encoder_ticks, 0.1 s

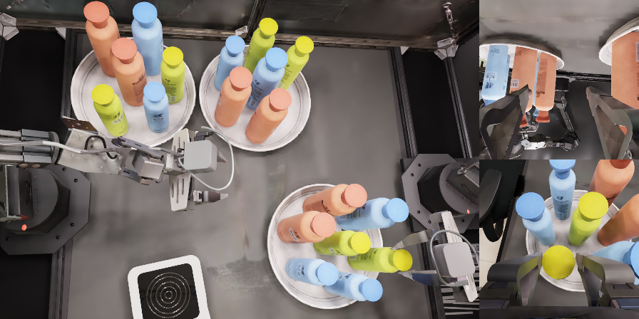R joints 48 -32 46 -29 50 54, -149 -232 188, -11 58 -80, 99 14 -3, 41. L joints 9 -16 59 50 -16 -45, 26 97 138, -6 -85 -52, 100 -3 -7, 65. Camera -109 192 846, 23 -18 -96, -5 -98 17
2596,1686,2573,1723,2623,2657,41,2147,1864,2722,2618,1866,1539,65

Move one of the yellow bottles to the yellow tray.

2592,1698,2578,1726,2631,2655,66,2147,1864,2722,2618,1866,1539,66
